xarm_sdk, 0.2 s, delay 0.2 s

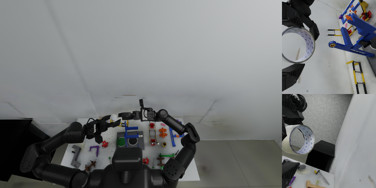R 410 92 400, 0 99 -15, 33 -14 -93, 108. L 410 109 386, 68 -57 -47, 53 82 -22, 87. Camera -91 -56 1232, 67 -3 -74, -2 -100 2
right.set_servo_cartesian([409.5, 92.4, 400.4, -99.4, -18.7, 3.2])
right.set_gripper_position(849)
left.set_servo_cartesian([410.2, 109.2, 385.9, -154.5, 58.7, 169.3])
left.set_gripper_position(687)

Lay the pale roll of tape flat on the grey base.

right.set_servo_cartesian([405.3, 110.9, 395.5, -99.6, -18.4, 3.4])
right.set_gripper_position(850)
left.set_servo_cartesian([410.0, 109.0, 385.8, -154.5, 58.7, 169.4])
left.set_gripper_position(362)
